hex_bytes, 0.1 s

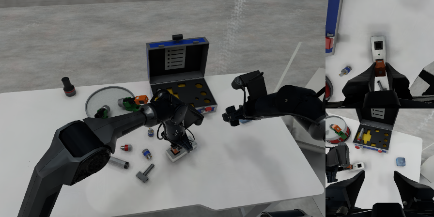R 240 520 436, -23 82 52, 92 1 39, 76. L 61 661 406, 13 99 7, 58 -2 -81, 24. Camera 723, 1 76 65, 100 -2 0

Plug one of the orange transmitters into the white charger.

8008008008008008003907F47FE823800800800FFF
